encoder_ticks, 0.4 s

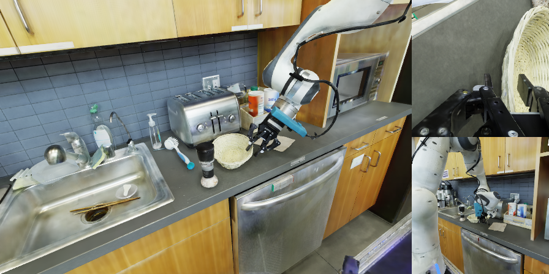R joints -18 19 25 -134 68 145 -23, 515 170 41, 13 67 -73, 49 60 63, 36. Camera -13 612 450, 81 -38 -44, -47 -88 -10
1848,2267,2328,525,2825,3695,1784,36

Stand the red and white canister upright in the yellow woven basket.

1847,2256,2328,522,2821,3690,1791,36
